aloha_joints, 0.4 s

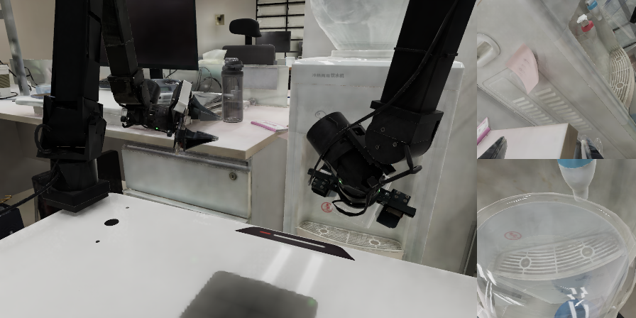R joints 60 111 29 29 44 58, 262 -84 -33, 80 3 -60, -13 -97 -21, 75. L joints 20 106 34 19 79 96, 323 240 57, 43 -89 -18, -74 -23 -63, 51. Camera -304 -110 230, 86 40 -33, 42 -91 0
[0.345, 1.858, 0.591, 0.328, 1.383, 1.683, 0.58, 1.047, 1.935, 0.509, 0.499, 0.767, 1.012, 0.85]

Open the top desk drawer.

[0.489, 1.950, 0.723, -0.262, 1.424, 1.945, 0.57, 1.045, 2.289, 0.657, 0.592, 1.020, 0.949, 0.38]
